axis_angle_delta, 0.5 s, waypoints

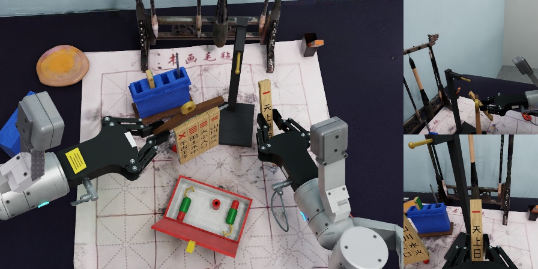R 489 -79 135, 93 29 -22, 28 -96 -9, 18. L 427 92 244, 44 -87 -23, -90 -45 -1, 8. Camera 164 52 808, 41 -3 -91, -6 -100 0

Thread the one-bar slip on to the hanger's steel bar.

right position: -1.7 2.8 2.5; rotation: 0.11 -0.93 0.36 20.0; gripper: 0.0
left position: 0.0 0.0 0.0; gripper: 0.0
